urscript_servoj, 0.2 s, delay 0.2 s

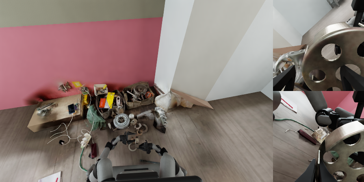R joints 6 33 -22 -82 1 -70 -56, 323 -27 199, -1 100 1, 76 0 65, 4. L joints -1 31 -22 -88 6 -57 -60, 391 -5 261, -1 -100 1, -77 0 -64, 57. Camera -98 11 1354, 71 -5 -71, -7 -100 0
servoj([0.0974, 0.5791, -0.3886, -1.4396, 0.0123, -1.2298, -0.9855]) # right
rq_move(243) # right
servoj([-0.0189, 0.5340, -0.3848, -1.5365, 0.1127, -0.9891, -1.0471]) # left
rq_move(95) # left

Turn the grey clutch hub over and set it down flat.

servoj([0.1472, 0.6961, -0.3437, -1.6177, -0.0838, -1.0516, -0.9336]) # right
rq_move(255) # right
servoj([-0.0403, 0.6602, -0.3653, -1.5532, 0.1984, -1.0089, -1.0913]) # left
rq_move(94) # left
